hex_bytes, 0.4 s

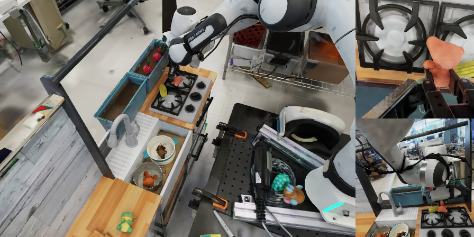R -24 804 850, -16 98 7, -24 3 -97, 26. Camera 1017, 0 80 60, 100 0 0

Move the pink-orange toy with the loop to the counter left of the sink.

80E8067EF7F48017F2FEF
